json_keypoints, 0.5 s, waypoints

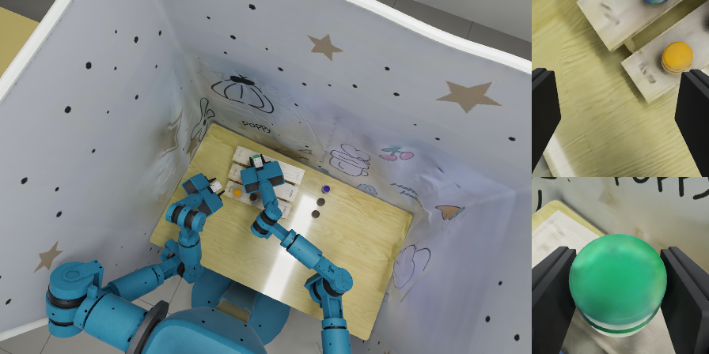R 599 145 235, 60 48 -65, 63 -78 0, 34. L 444 241 228, 49 -9 -87, -52 -83 -21, 49. Camera 326 -16 1416, 19 8 -98, 40 -92 0
{"right": {"points": [527.3, 87.6, 312.3, 581.8, 166.2, 234.8, 615.8, 123.9, 234.9]}, "left": {"points": [385.0, 251.4, 331.9, 426.0, 212.1, 220.7, 461.9, 269.7, 235.2]}}

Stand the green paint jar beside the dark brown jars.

{"right": {"points": [510.3, 43.6, 313.9, 576.8, 110.2, 236.4, 599.6, 73.8, 236.5]}, "left": {"points": [386.8, 252.5, 333.2, 427.8, 213.6, 221.8, 463.9, 271.4, 236.7]}}
